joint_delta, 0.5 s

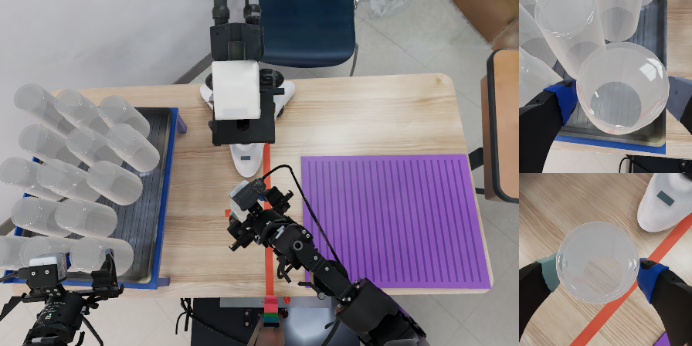R joints 14 12 -46 100 18 -6 -44, 284 52 142, 50 48 -72, 68 -73 -1, 60. L joints 51 -16 -56 128 -52 -21 40, 174 330 246, 80 7 -60, 8 -100 -1, 67. Camera 141 -13 868, 29 4 -96, 0 -100 -5

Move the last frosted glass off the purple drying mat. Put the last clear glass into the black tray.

R528464487456497513513486 L500505498502498501494483
